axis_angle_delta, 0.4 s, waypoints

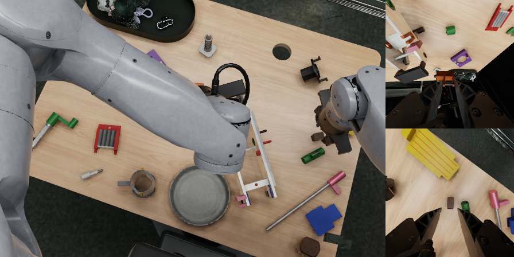R 435 -176 48, 0 0 -100, -85 -53 0, 32. L 393 126 175, 53 35 -77, -33 92 19, 23. Camera 93 23 937, 27 9 -96, 33 -95 0

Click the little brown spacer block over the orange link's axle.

right position: 0.0 0.0 0.0; rotation: -0.27 0.66 0.70 0.1; gripper: 3.2
left position: -0.8 -5.4 0.6; rotation: -0.64 0.49 0.59 27.7; gripper: 0.0
